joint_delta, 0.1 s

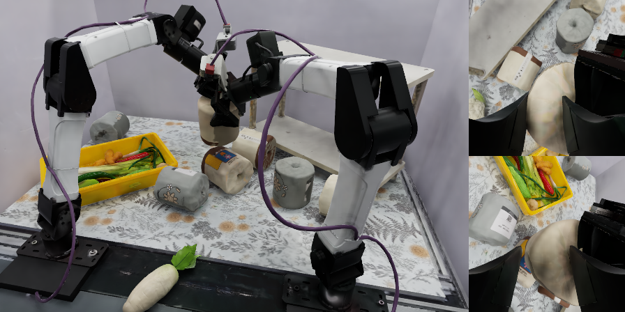R joints 35 85 76 -24 -41 -58, 296 11 268, 13 89 -43, 85 12 52, 66. L joints -29 111 118 -56 40 42, 373 2 281, 14 -80 -58, -99 -11 -10, 40. Camera -446 -198 597, 84 18 -52, 21 -98 0

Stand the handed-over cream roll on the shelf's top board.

R496503476521502511459 L501500497501498497460
